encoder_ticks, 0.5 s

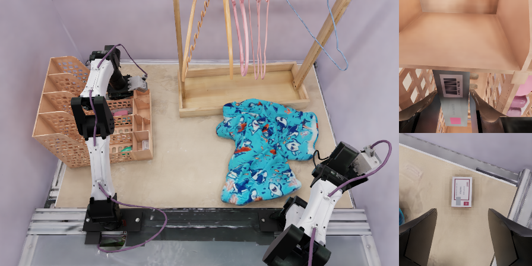R joints -38 42 24 -27 25 22, 136 -487 102, 25 -74 -63, -94 -33 1, 63. L joints 3 145 136 -75 5 86, 508 355 57, 11 -8 -99, -99 -13 -10, 34. Camera -159 6 953, 48 0 -88, 0 -100 0
1613,2525,2323,1744,2334,2298,63,2081,3698,3599,1190,2101,3026,34

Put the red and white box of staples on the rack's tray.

1613,2525,2323,1744,2334,2298,63,2065,3480,3472,1263,2124,3013,0
